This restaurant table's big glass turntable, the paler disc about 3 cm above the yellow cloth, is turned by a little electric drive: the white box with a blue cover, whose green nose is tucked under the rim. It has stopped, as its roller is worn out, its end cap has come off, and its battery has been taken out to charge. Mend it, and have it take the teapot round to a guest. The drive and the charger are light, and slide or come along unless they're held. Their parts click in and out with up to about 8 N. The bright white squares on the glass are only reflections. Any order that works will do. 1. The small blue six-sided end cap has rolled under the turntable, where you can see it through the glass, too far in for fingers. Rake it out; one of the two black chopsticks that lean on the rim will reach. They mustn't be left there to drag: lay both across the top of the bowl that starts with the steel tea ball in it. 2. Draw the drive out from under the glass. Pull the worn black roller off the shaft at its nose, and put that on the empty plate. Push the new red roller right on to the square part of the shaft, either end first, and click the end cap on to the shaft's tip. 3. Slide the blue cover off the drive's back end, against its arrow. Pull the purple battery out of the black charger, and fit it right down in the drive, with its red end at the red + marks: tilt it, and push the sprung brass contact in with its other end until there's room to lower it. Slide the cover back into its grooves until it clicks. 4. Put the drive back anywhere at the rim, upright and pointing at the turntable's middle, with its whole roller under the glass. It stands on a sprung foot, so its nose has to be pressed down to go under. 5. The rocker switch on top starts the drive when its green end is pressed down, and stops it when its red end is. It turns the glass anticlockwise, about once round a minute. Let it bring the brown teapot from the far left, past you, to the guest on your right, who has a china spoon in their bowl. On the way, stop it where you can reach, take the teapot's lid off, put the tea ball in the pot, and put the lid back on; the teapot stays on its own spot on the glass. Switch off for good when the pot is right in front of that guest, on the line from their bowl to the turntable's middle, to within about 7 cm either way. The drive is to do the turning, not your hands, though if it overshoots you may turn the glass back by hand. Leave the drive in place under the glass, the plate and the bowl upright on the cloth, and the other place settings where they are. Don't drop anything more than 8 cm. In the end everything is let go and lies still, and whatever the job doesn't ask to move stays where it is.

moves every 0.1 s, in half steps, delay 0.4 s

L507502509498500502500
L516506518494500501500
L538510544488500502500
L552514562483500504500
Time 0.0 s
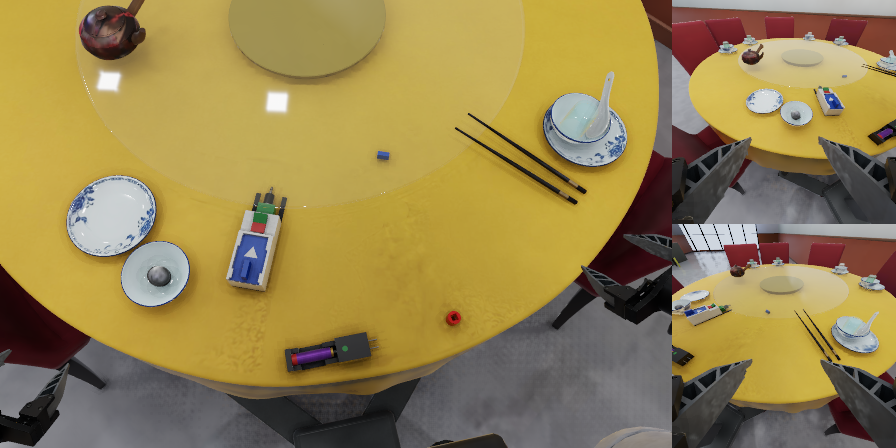C568 R597666308456559568584500554082e617598193 L405668272518560578598499478083e416582164

L576516578483502504500
L583522585481502503500
L593524586481504503500
L593528582483504504500
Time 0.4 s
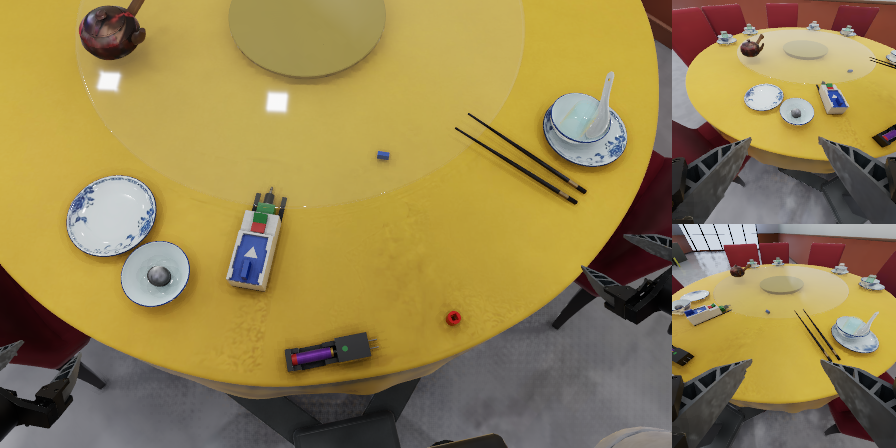C568 R597666308456559568584500554082e617598193 L408670277515566573598499481083e412584168

L598534575486504502500
L597538570488504502500
L596542564490504503500
L596544562492504503500
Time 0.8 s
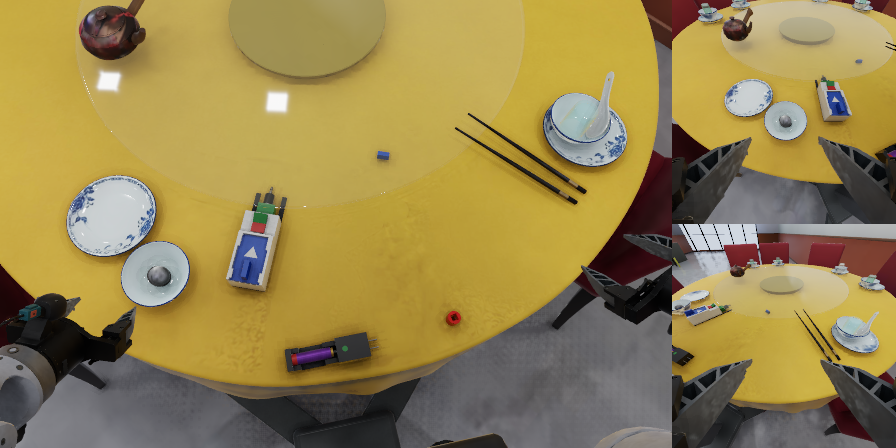C568 R597666308456559568584500554082e617598193 L423676293511577563599500483083e400589186

L599550555492504501500
L602552551494504501500
L591550543
L584546536
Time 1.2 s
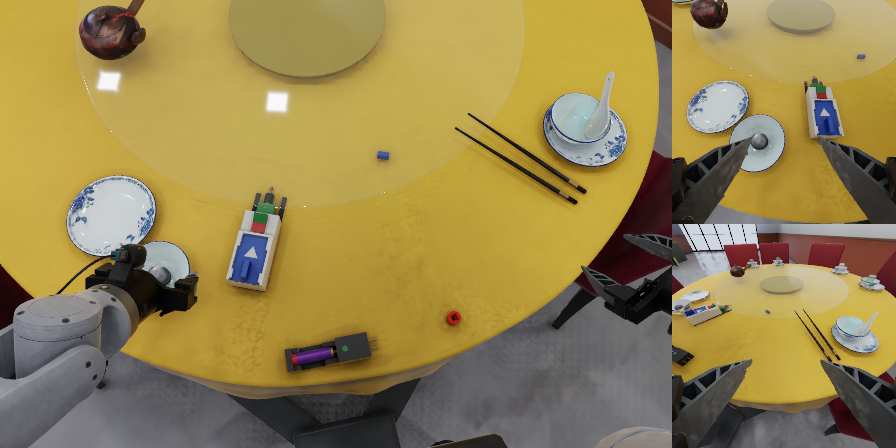C568 R597666308456559568584500554082e617598193 L441683307510582557599500483083e393593216

L557534522
L538522514
L515510506
L506504501
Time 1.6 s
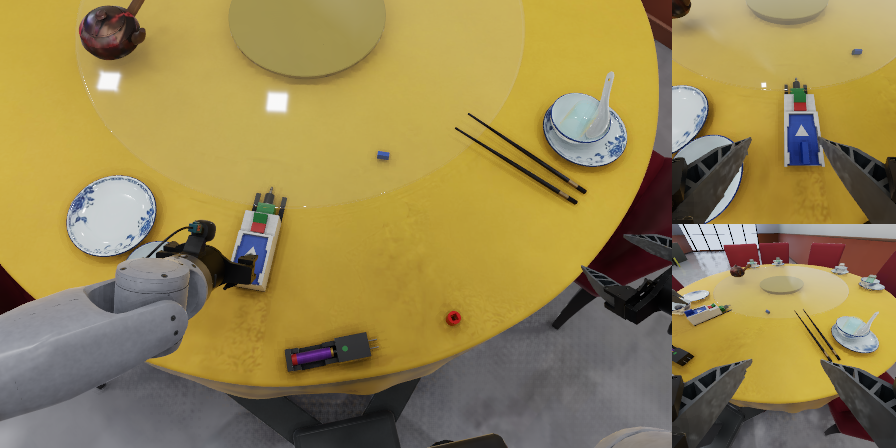C568 R597666308456559568584500554082e617598193 L459693317509584554598500482083e397599242

hold
hold
L501512506
L502522512
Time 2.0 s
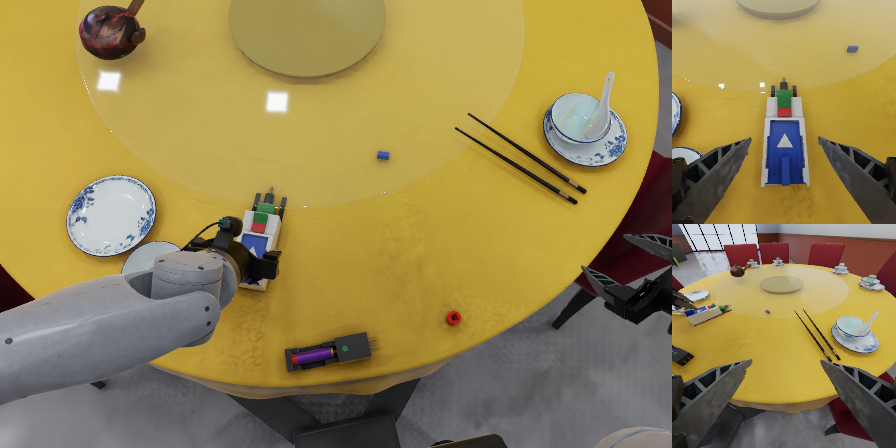C568 R597666308456559568584500554082e617598193 L466697320510584554598500482083e402603250

L506534517
L505542519498500502500
L505544519
L505538519
L504532517
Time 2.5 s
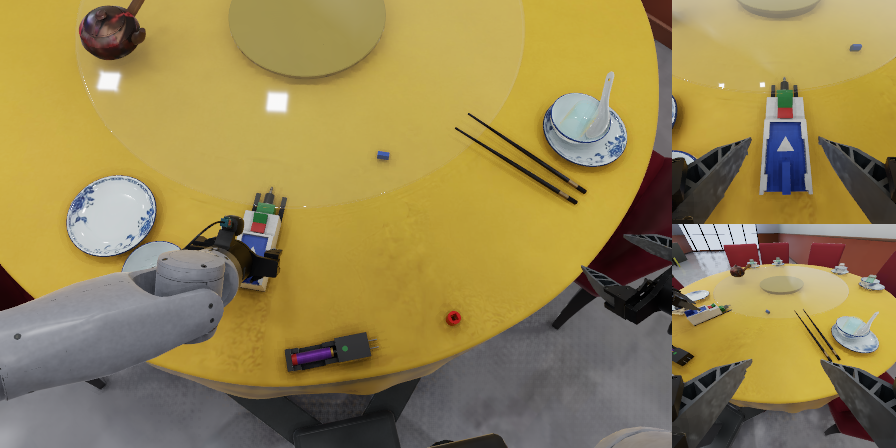C568 R597666308456559568584500554082e617598193 L466700322510584554598500482083e403604252

L504526515
L503514508
L502504502
hold
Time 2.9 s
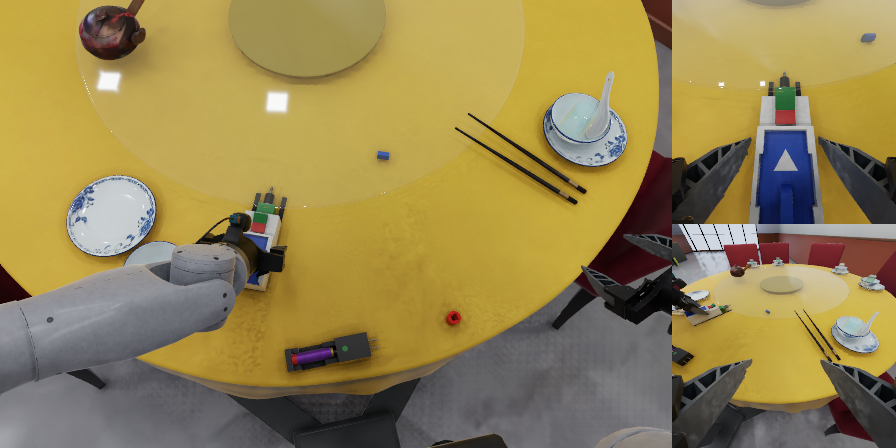C568 R597666308456559568584500554082e617598193 L467708326509584553598501482083e407608256

hold
L502500500500500500467
L502500500500500500467
L502502500500500500480
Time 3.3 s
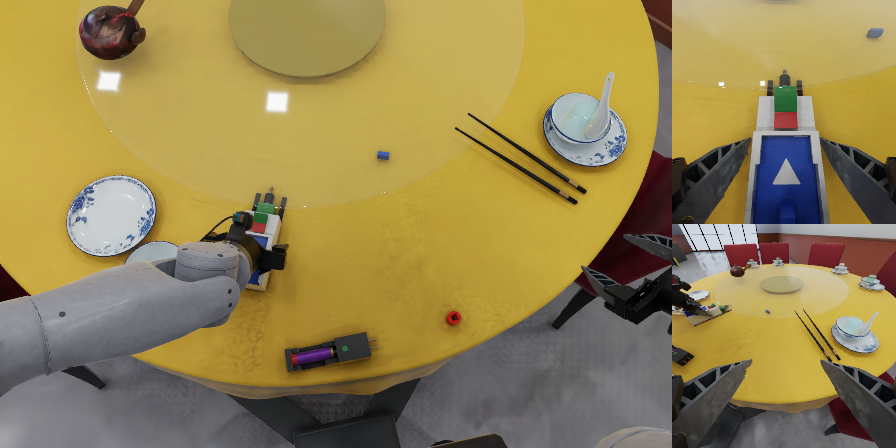C568 R597666308456559568584500554082e617598193 L467710327509584553598501482083e408609257

L500502500500500500488
L500502500500500500488
L500500500500500500488
L497500490
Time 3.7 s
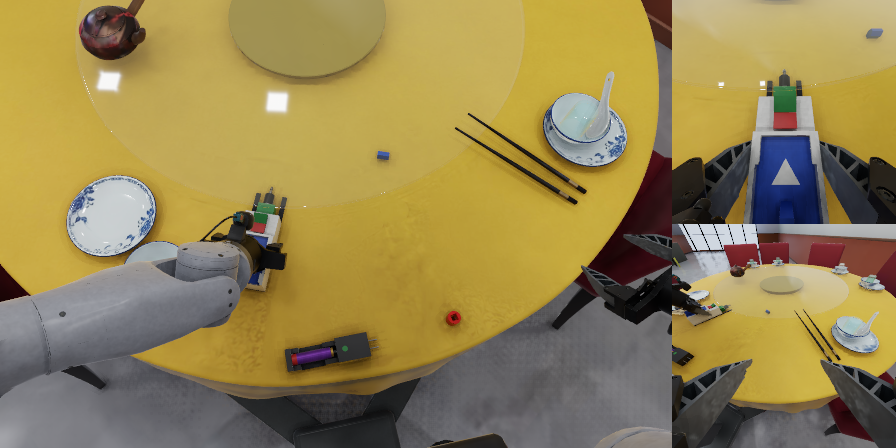C568 R597666308456559568584500554082e617598193 L467710327509584553598501482062e408609257

L495500479
L493500467
L492500460
R488506500498496498500 L492502458500500498490
R475510503497490495500 L492502458
R443522504494478489460 L492498456500502500490
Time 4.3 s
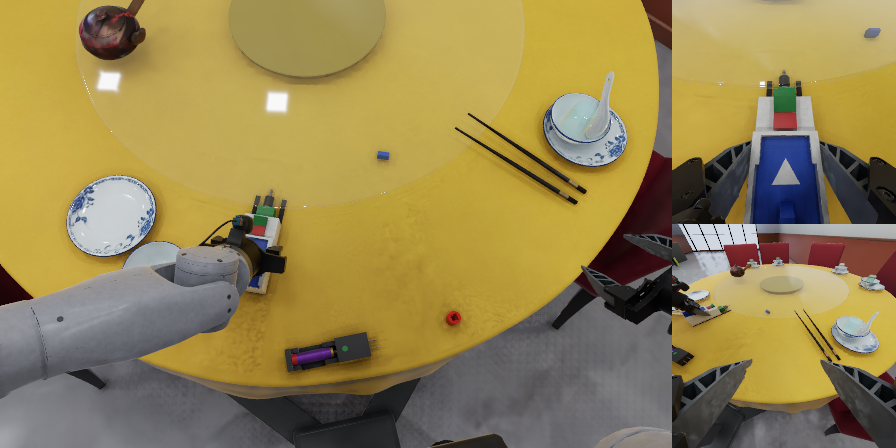C568 R597666308456559568584500554082e617598194 L467710324509584553598500482062e407609256

R421534505492468483460 L496494457500504500490
R394542505489458480469 L513478464504516499490
R382548507487454478488 L529464470508526497490
R374548508487450478500 L541472484505538497490
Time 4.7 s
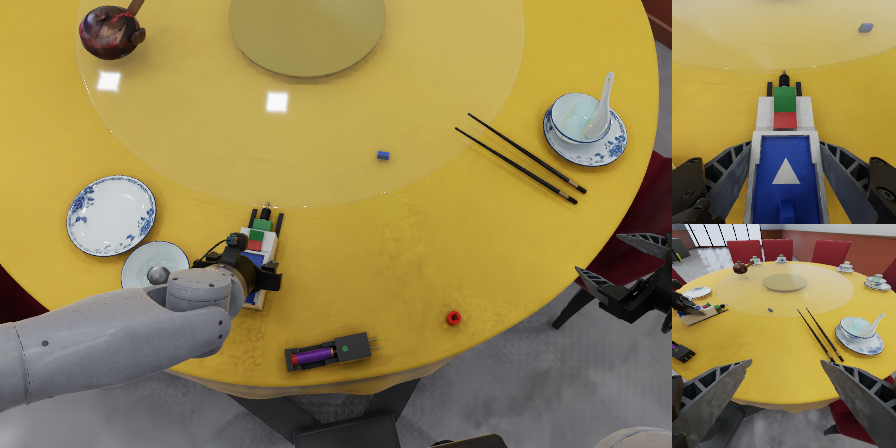C568 R593669309455562564580497560069e620598198 L466709317510583554598500481062e404608251

R374546508487450478500 L544484500502546498490
R374546508487450476500 L543490510504550501490
R374546506487448476500 L545494510504552501490
R376548506488448474500 L545496510502552500490
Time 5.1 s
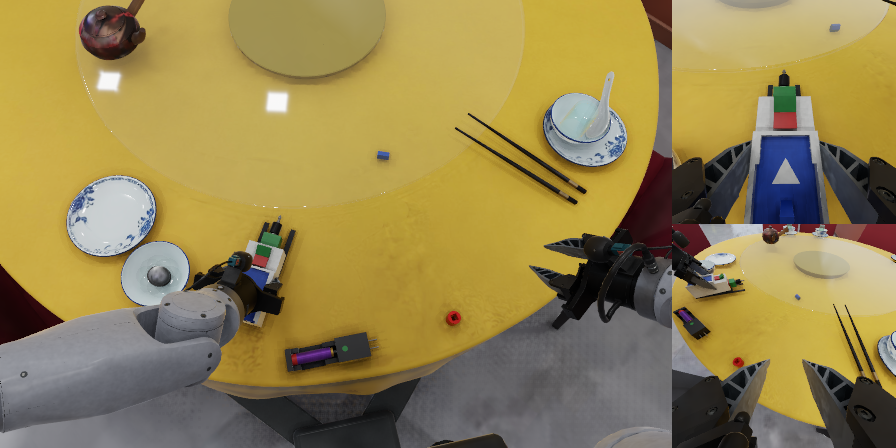C568 R572679310449575543558493581038e627596218 L472705310523582553593499463062e401606248

R378550507488448474500 L545496512502550502490
R389546502489452476500 L545496512502550502490
R401542502491458478500 L547496511502552500490
R429530500494470487500 L547496513504552501490
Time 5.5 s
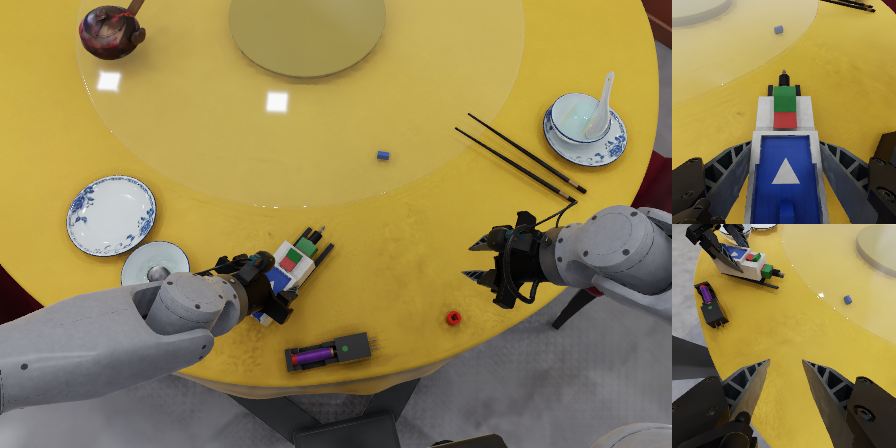C568 R551687311452585522532494594038e628593249 L480705310540581543575499434062e403603252

R454520499495480491500 L549494513504552501490
R482512497497492495500 L549496511502550500490
R492502499 L549496513502550500490
L535504511502536500490
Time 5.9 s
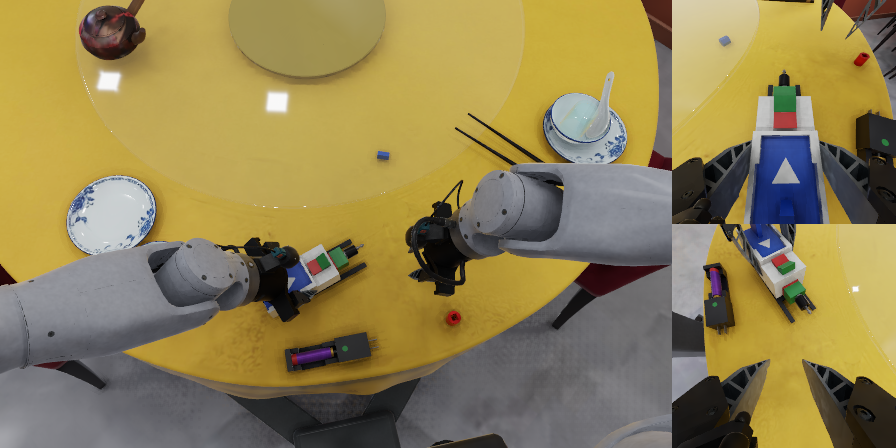C568 R531696313462592503503498600038e612589283 L490705310553581525545499411062e408601261

L523508511502522500490
L509516505502510500490
L506520503
L500514500
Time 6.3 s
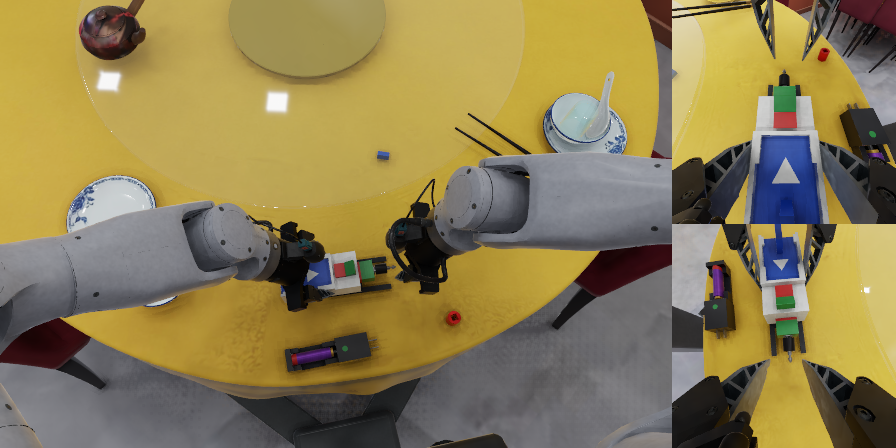C568 R527697313464593499497500600038e606589289 L500706311558581505510499401062e418600271

hold
hold
hold
R496512501
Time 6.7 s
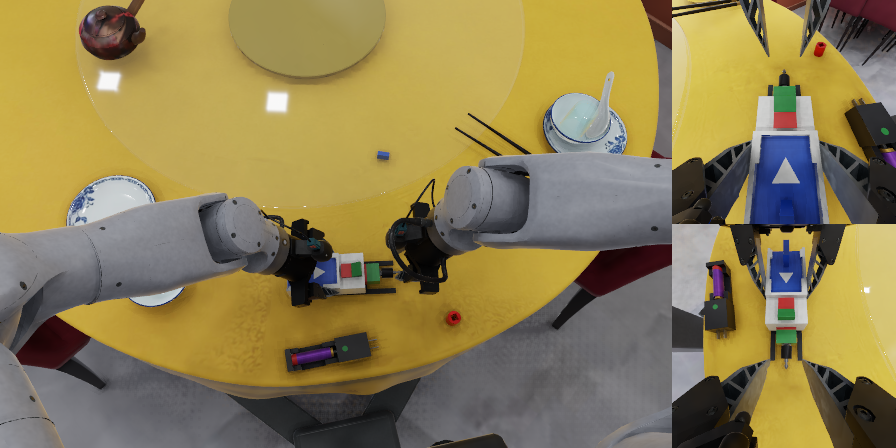C568 R527697313464593499497500600038e606589289 L502709312559581502503500400062e422602274

R490522501
R484536498
R480544497
R482542495
R484534496
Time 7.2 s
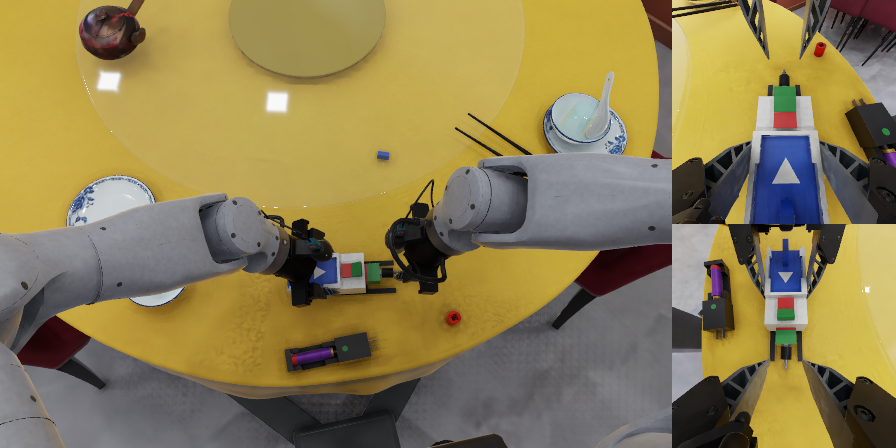C568 R526699313464593499497500600038e605591290 L502709312559581502503500400062e422602274

R492518497
R496506499
hold
hold
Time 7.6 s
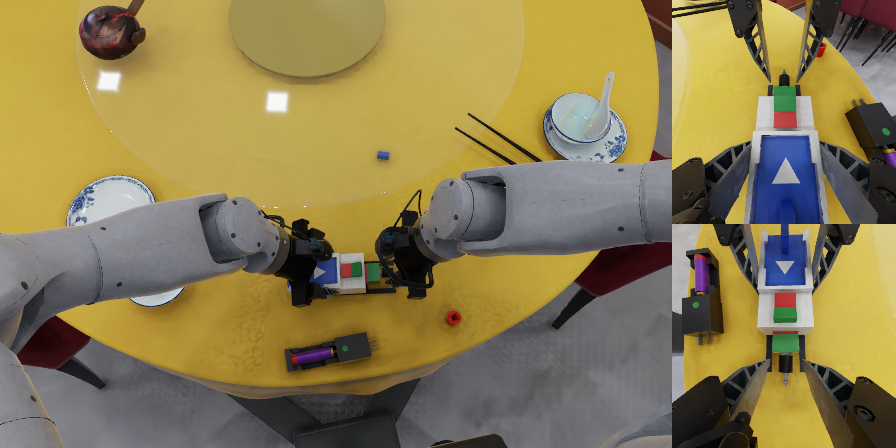C568 R523707313464593499497500600038e601594293 L502709312559581502503500400062e422602274

hold
hold
R500500500500500500469
R500500500500500500469
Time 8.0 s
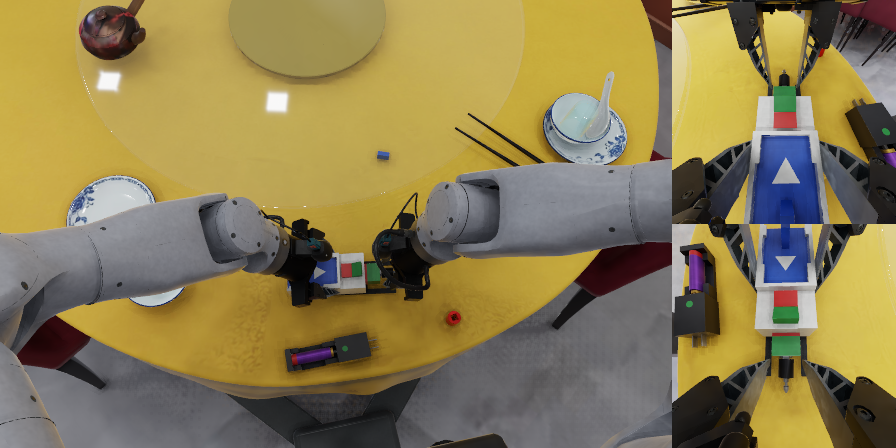C568 R523708313465593499497500600038e600595294 L502709312559581502503500400062e422602274

R500500500500500500482
R500500500500500500491
R500500500500500500491
R500500500500500500491
R510498499
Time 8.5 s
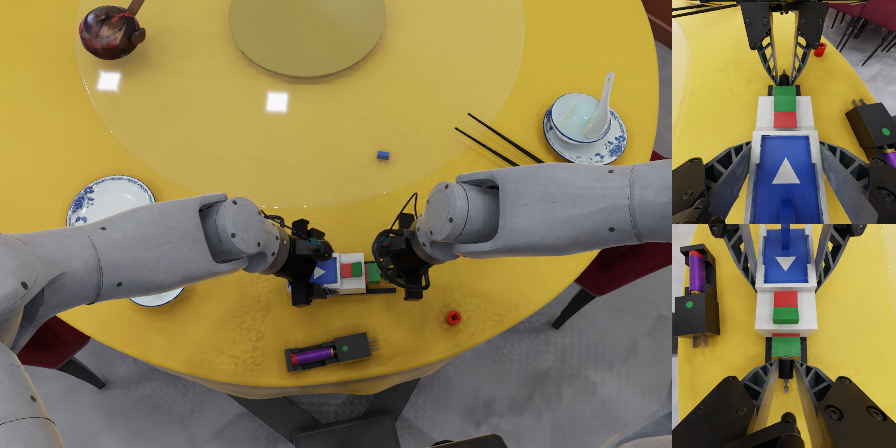C568 R522708313464593499497500600017e600595294 L502709312559581502503500400062e422602274

R520498501
R534498501
R544500502 L496500501
R542498502
R542496502
R532500472
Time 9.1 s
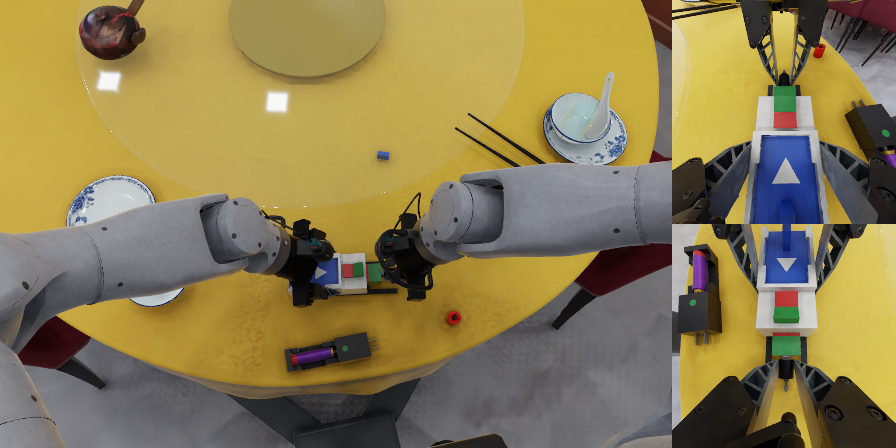C568 R524708312464593498497500600016e601595293 L502709311559581502503500400062e422602274

R522504445502500502490
R515512439
R511516453497502504490
R506520475
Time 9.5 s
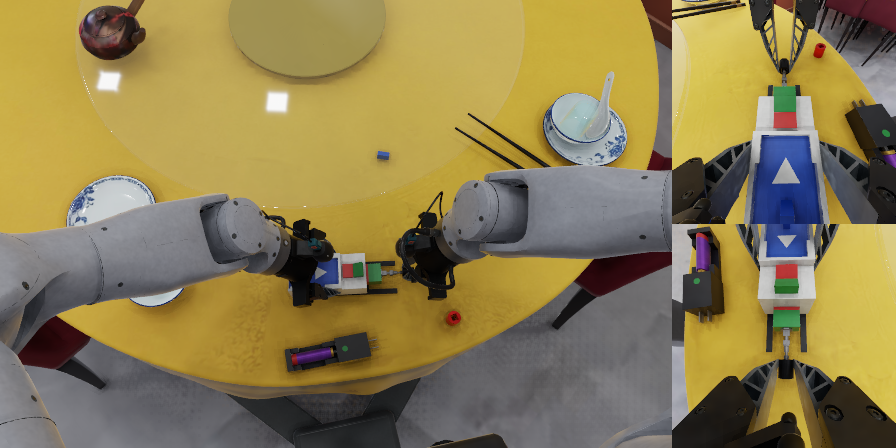C568 R532707312464593499497500600016e606593289 L502709311559581502503500400062e422602274

R504524488
R502516498500500498514
R502506498500498498514
R500500500500500500511
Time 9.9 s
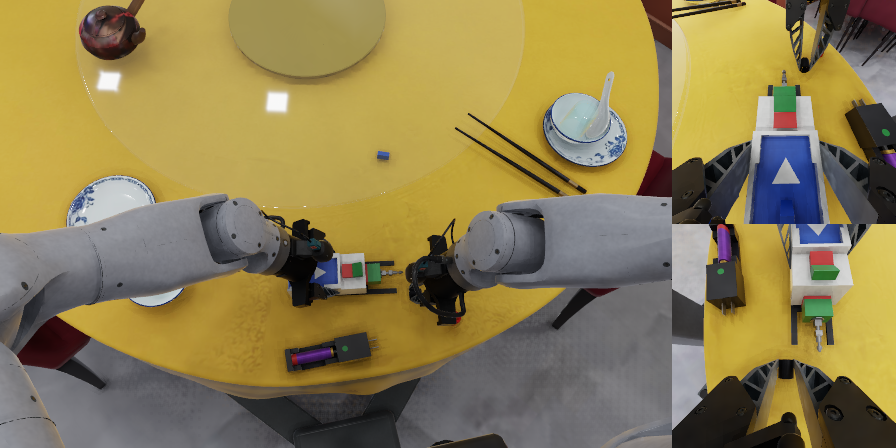C568 R534709303462593499497500600016e610594285 L502709311559581502503500400062e422602274

hold
hold
hold
R510480499
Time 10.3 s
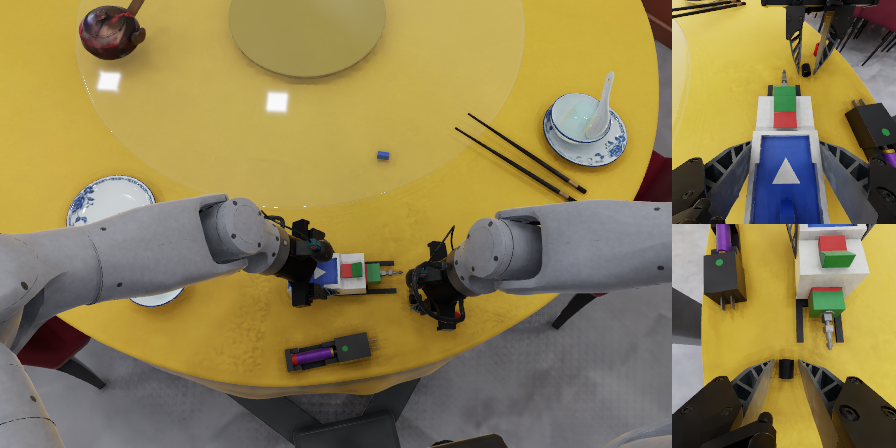C568 R535712302463593499497500600028e610596285 L502709311559581502503500400062e422602274

R518460501
R524458501495514491512
R526464502490528482512
R518478499485538478507
R514492498483544475500
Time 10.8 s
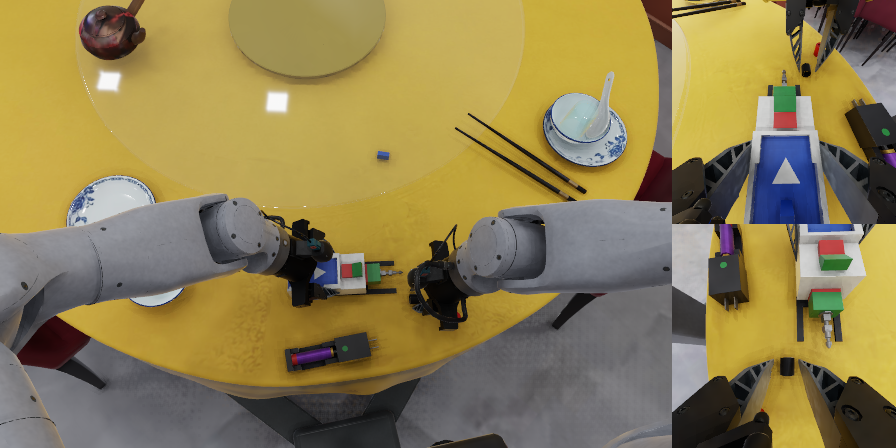C568 R536708301463593498497500600029e612594284 L502709311559581502503500400062e422602274

R513498494482544473500
R512500490480544473500
R513502492480544473500
R515502492482544473500e465496535
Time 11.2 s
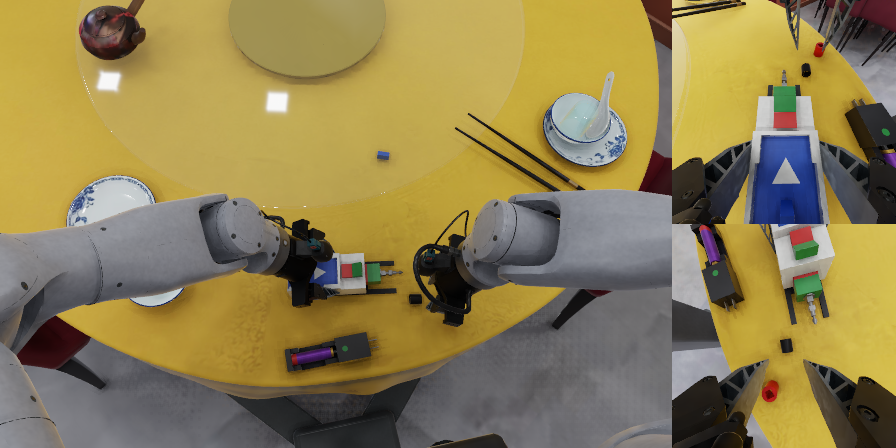C568 R541704302476597497521508597041e614592282 L502709311559581502503500400062e422602274

R515502494482544473500e456482542
R518498501482544471500
R518498501482544469500
R518500499482544469500
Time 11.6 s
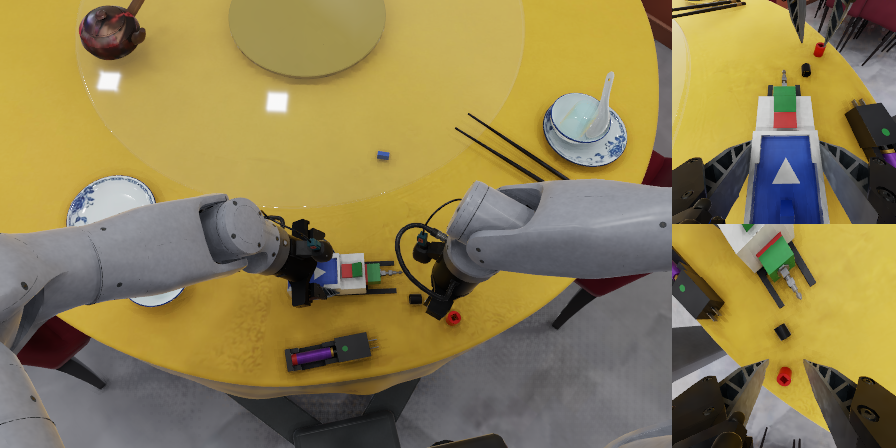C568 R545704299495599485560515579041e609595287 L502709311559581502503500400062e422602274

R516502500484540473500e444474536
R516502500485536476500e447476531
R515498506493522481500
R509500505495512489500
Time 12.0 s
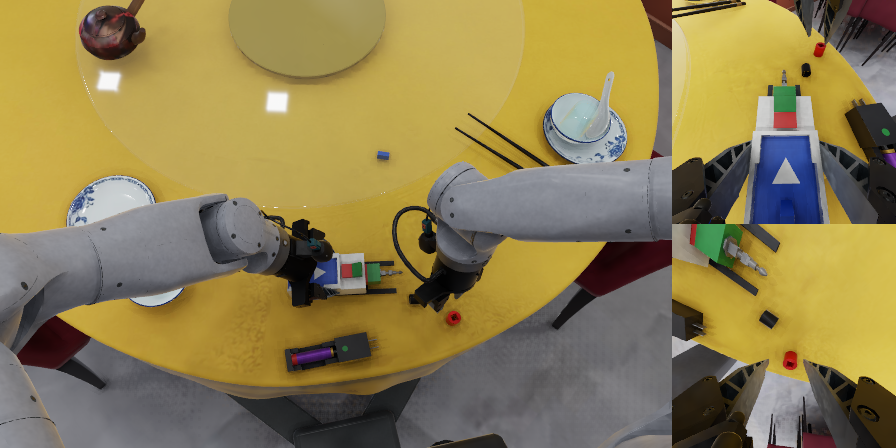C568 R549704297507596472583510555041e601592293 L502709311559581502503500400062e422602274

R504500501497506495500
hold
hold
hold
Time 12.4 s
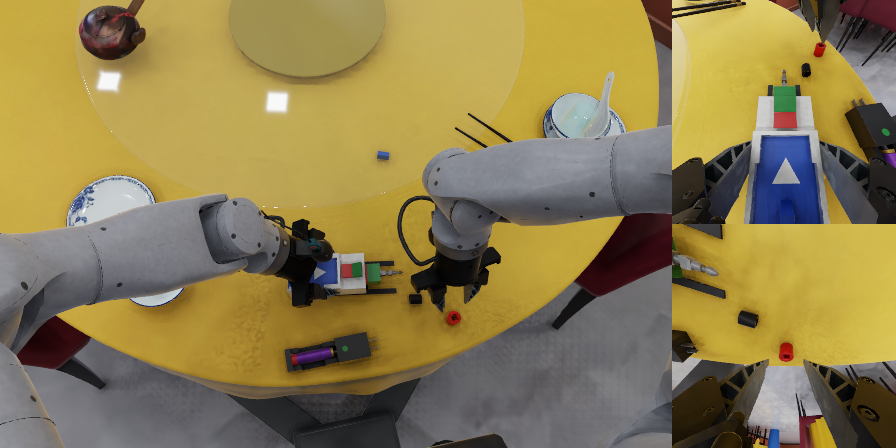C568 R551704297513591460594501533041e593589298 L502709311559581502503500400062e422602274

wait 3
R499512496500490500500
R499524492500480500500
R498530484500486500500
R500530484
R502526486
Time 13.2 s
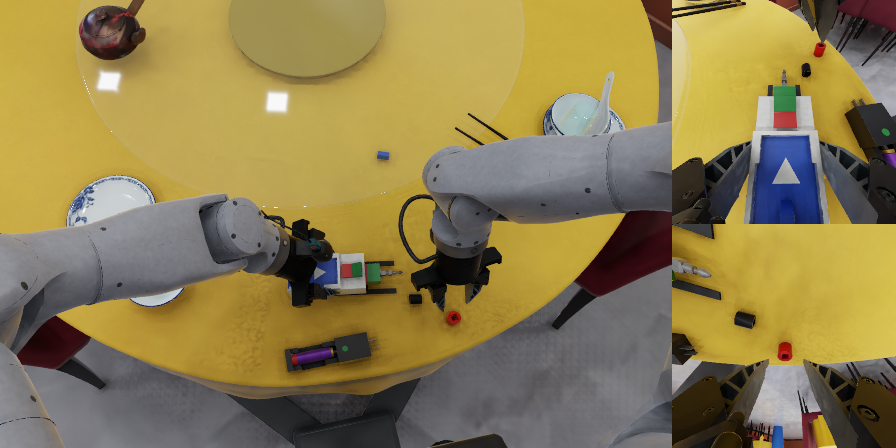C568 R552704297514591460594500534041e592589299 L502709311559581502503500400062e422602274

R501522490e487506504
R499512494e489500505
R502504500
hold
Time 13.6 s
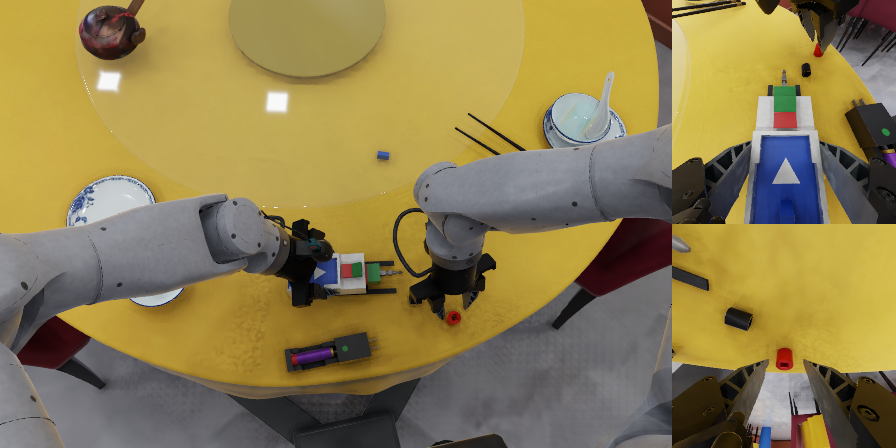C568 R552710295517591462591500541041e590592300 L502709311559581502503500400062e422602274

hold
hold
hold
R500500500500498500468
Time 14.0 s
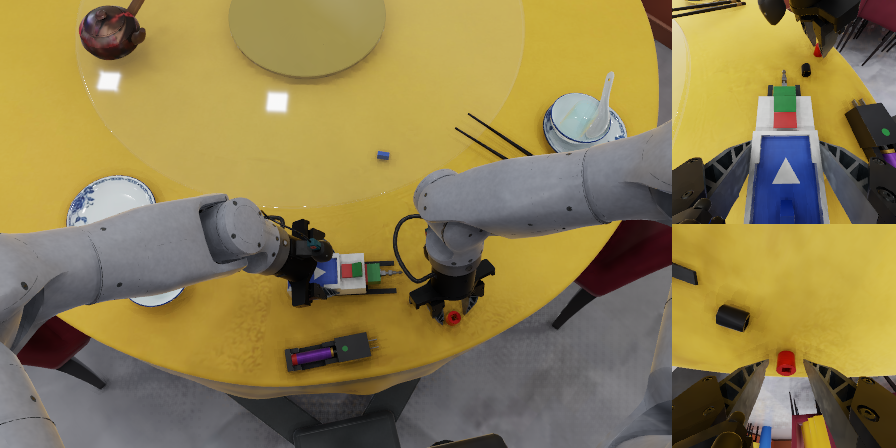C568 R552712293517591461591500541041e589593300 L502709311559581502503500400062e422602274

R500500500500498500468
R498500500500500500480
R498500500500500500488
R500500500500500500488
R500500500500500500488
R494486499
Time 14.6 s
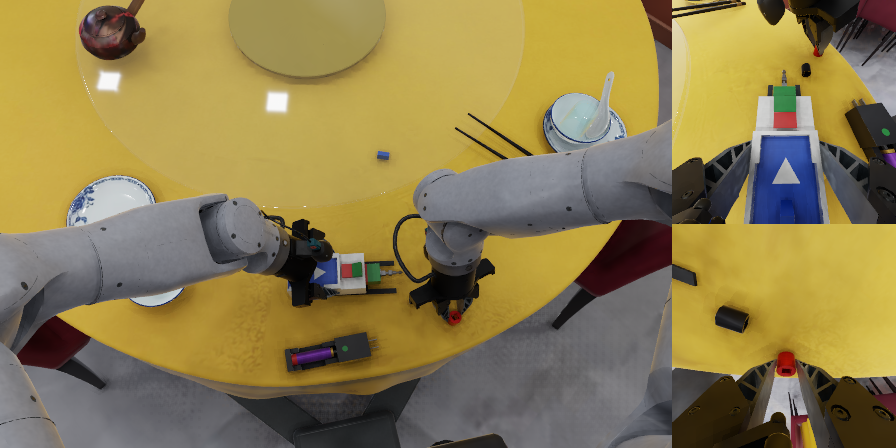C568 R552712294518591462591500541021e588593300 L502709311559581502503500400062e422602274

R488472500
R481464505505494509490
R478464511512488518490
R482476516518482529490
R485488520523476538490e568490459
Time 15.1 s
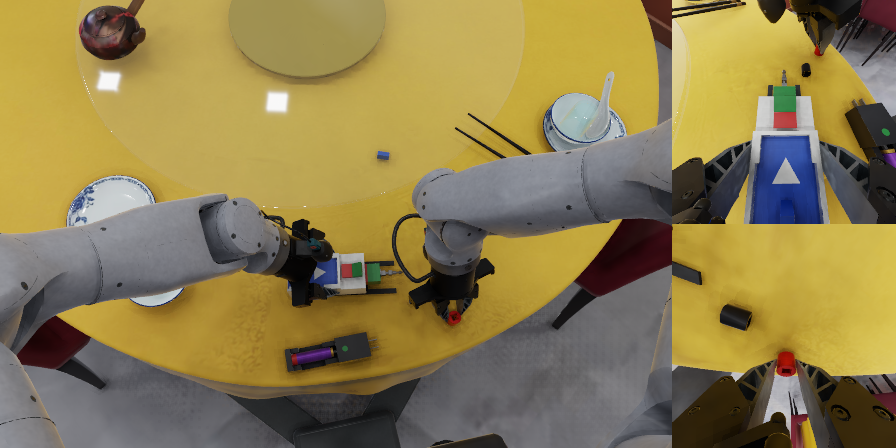C568 R551709293518590461591500541021e590592300 L502709311559581502503500400062e422602274

R490494517523476540490e572496452
R492496517523476540490
R492498515523476540490
R492498515522476542490
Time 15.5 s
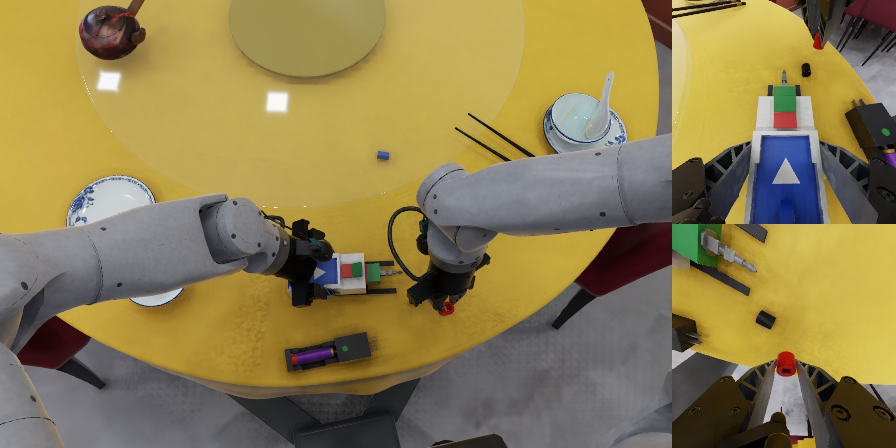C568 R547705297507596473584509553021e596589296 L502709311559581502503500400062e422602274

R494498513523474540490
R496500514521476539490
R494498515521476539490
R499500518523476538490
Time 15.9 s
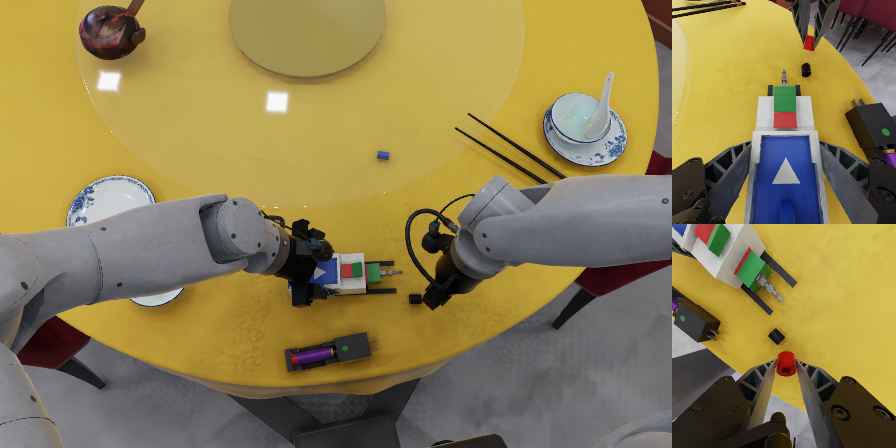C568 R544704302481598490566520572021e610589286 L502709311559581502503500400062e422602274

R500502516523474538490
R500504516523474538490
R500506516523474538490
R500508514523474538490
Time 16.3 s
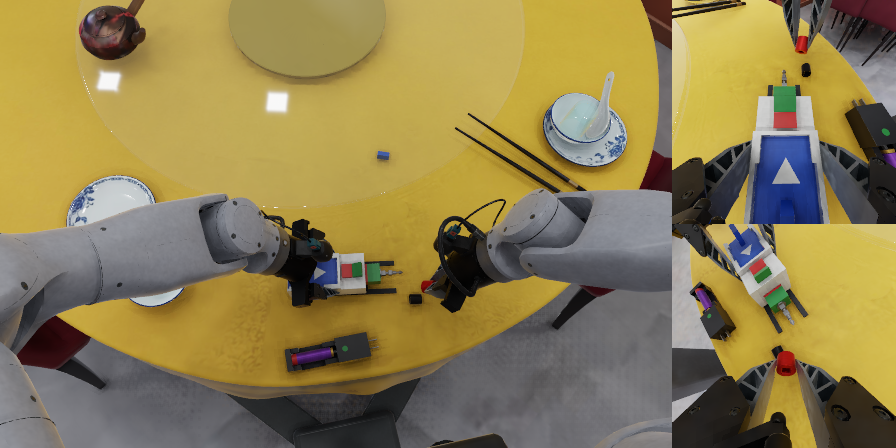C568 R540703306453588500543523588021e617591278 L502709311559581502503500400062e422602274

R498508514523474536490
R496510514521474535490
R489516508516478527490
R485526504512484518490
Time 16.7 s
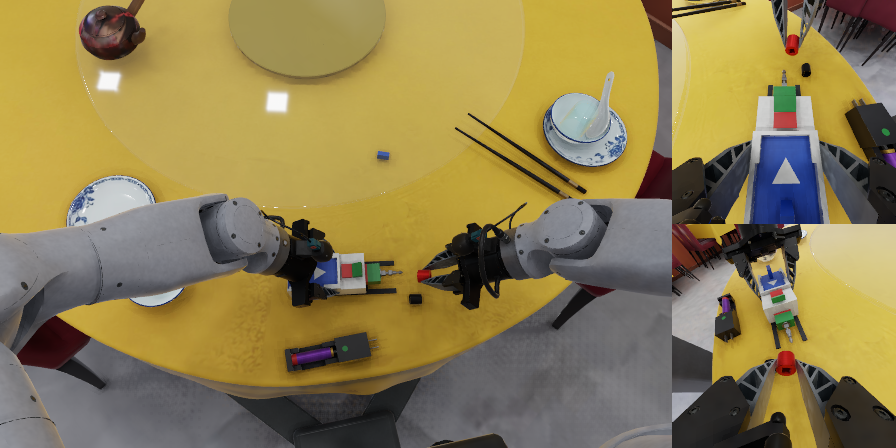C568 R538702310428570503518514597021e617594277 L502709311559581502503500400062e422602274

R480524497505492509490
R482526495
R488514496
R496506497
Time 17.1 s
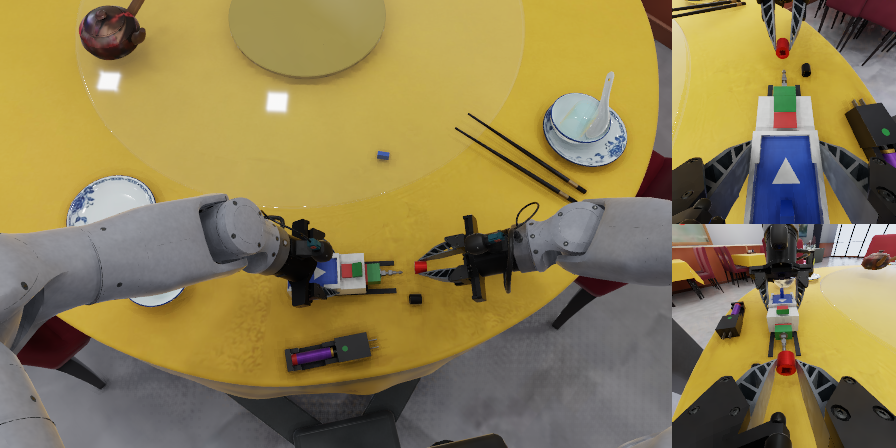C568 R536703314413549499498500600021e611602283 L502709311559581502503500400062e422602274

R498500500
hold
hold
R492500499506498501490
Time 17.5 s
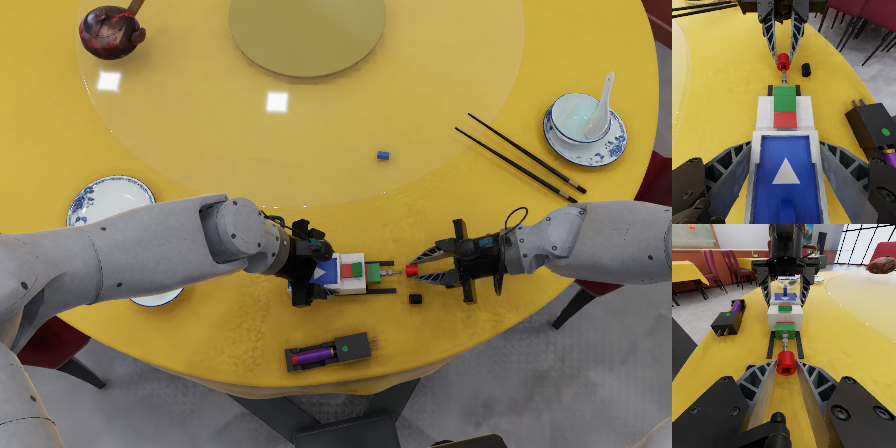C568 R534706313413549498497500600021e608605285 L502709311559581502503500400062e422602274

R486498498510498499490
R479498495506498501490
R478498497
R476502497
R474502496
R474502496
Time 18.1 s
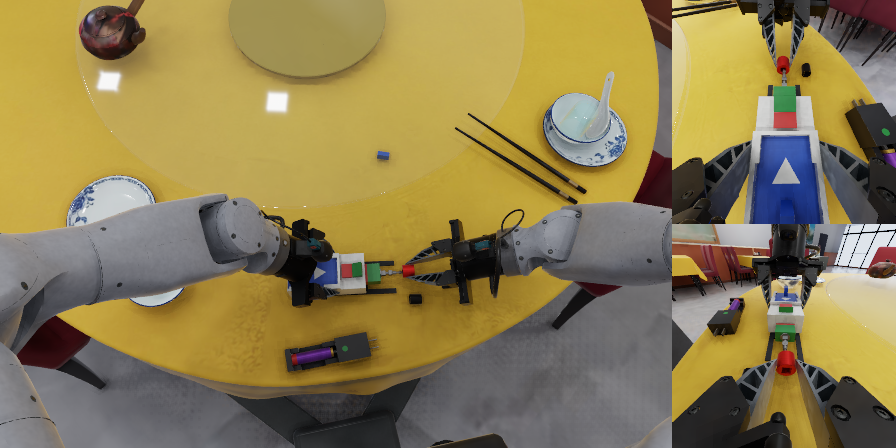C568 R532706313413549499497496600021e608605285 L502709311559581502503500400062e422602274

R474502498
R474500498e498508500
R474500498e498508500
R486500498
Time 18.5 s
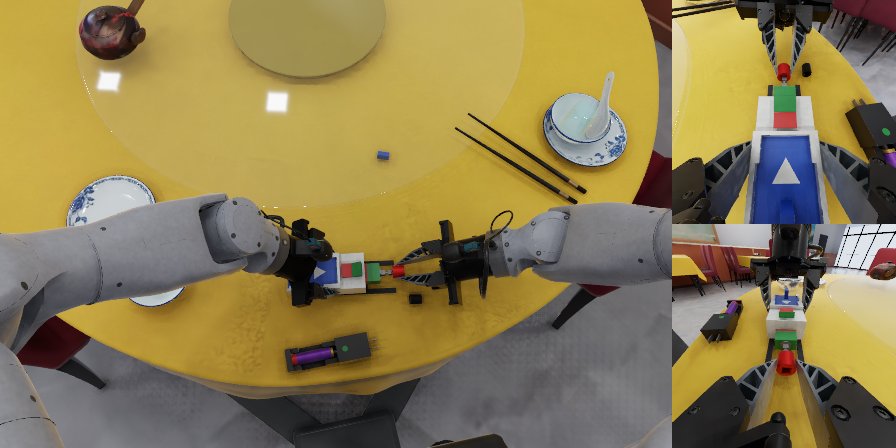C568 R528707313413549499497495600021e607606287 L502709312559581502503500400062e422602274

R494500499
hold
hold
hold
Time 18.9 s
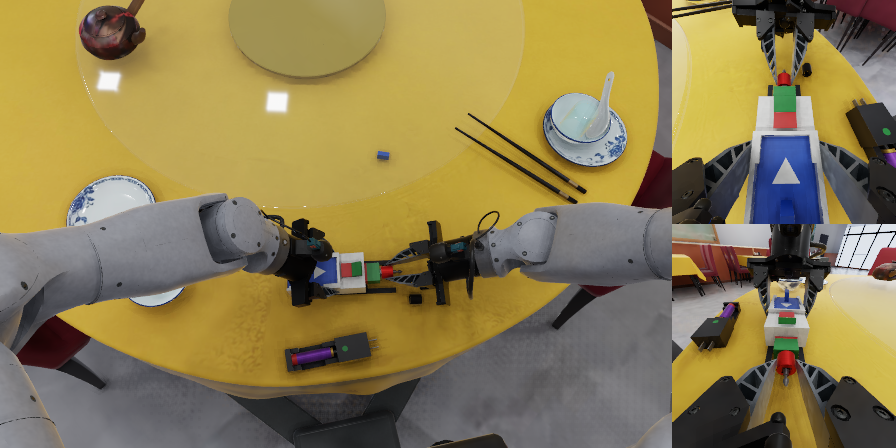C568 R523707313413549499497495600021e606607287 L502709312559581502503500400062e422602274

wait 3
R498498498500500500540 L502500500500500500521
R498498498500500500540 L502500500500500500521
R496494499499500492540 L496492499500500500515
R492488503498502484532 L488484500
R477468503498502471518 L471464502
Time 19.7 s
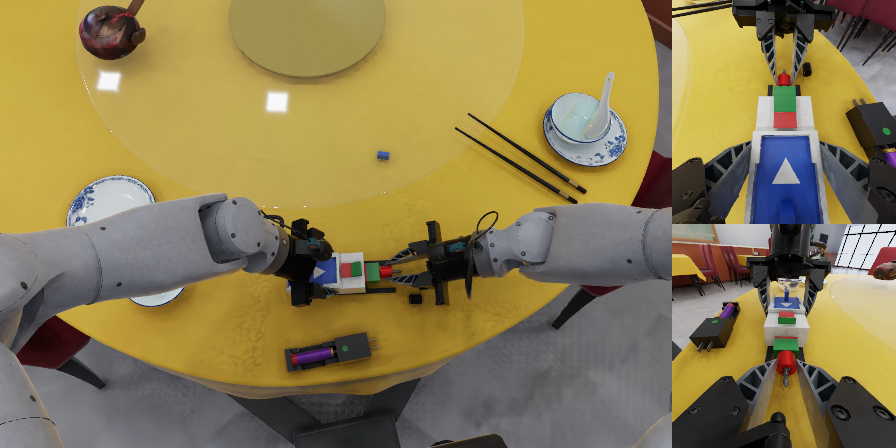C568 R523707313413549499497495600026e605607287 L502709312559581502503500400064e422602273

R469456502495500461507 L459448502
R469452504498500471500 L443448502499500506500
R477464505501500482500 L433454501501500510500
R490486501499500490500 L431470502502498516460
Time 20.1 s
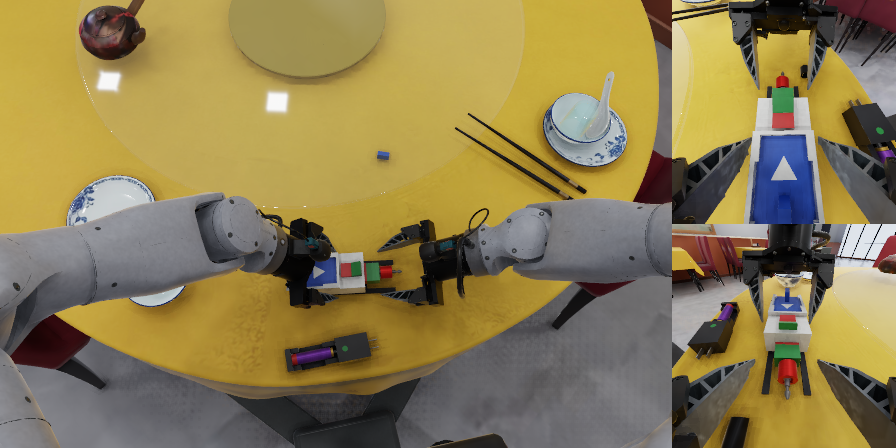C568 R521706312418557499497498600078e606604288 L501706311559581502503500400081e420600272

R496494501 L433484501501498520460
L462492499500500512460
L488496500500500502477
L496500499500500500489
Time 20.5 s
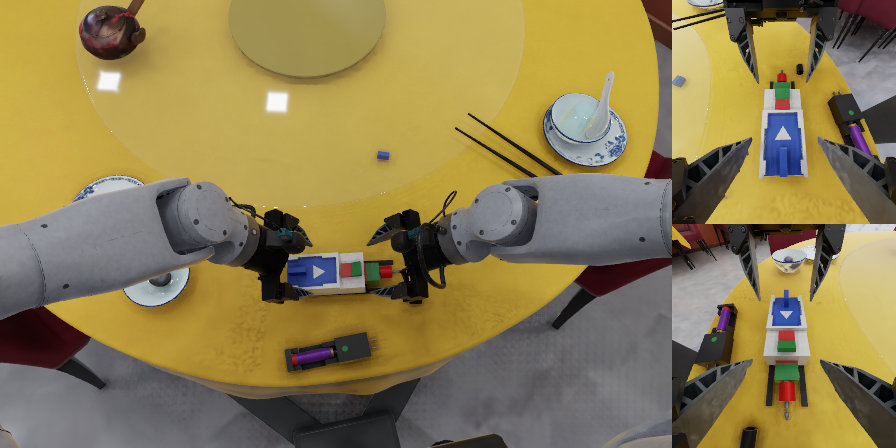C568 R515699312431572497496500600082e606595289 L488697311553585502503500400069e414592268

hold
hold
hold
hold
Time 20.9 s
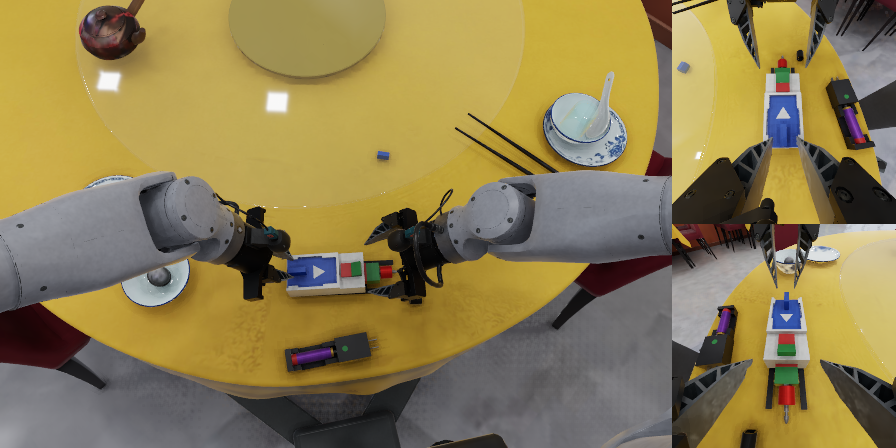C568 R515699312431572497496500600082e606595290 L483696311549587502503500400027e412589266

R494508499 L502506502
R486516500 L506512503
R474526498 L514520500
R466530497 L518526499
R470528496 L516522500
R475524494 L514518500
